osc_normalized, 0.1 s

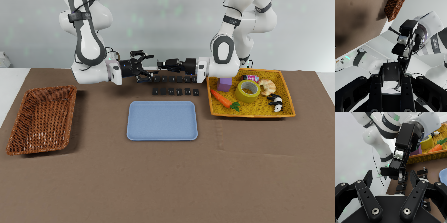R 273 -72 179, -34 93 -12, 86 26 -44, 75. L 271 -48 173, -15 -98 -8, 50 -15 85, 29. Camera 1033 -45 868, -58 3 -81, 2 100 2

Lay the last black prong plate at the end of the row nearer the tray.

[-0.006, 0.017, -0.004, 0.000, 0.000, 0.000, -0.71, 0.000, 0.000, 0.000, 0.000, 0.000, 0.000, 1.00]
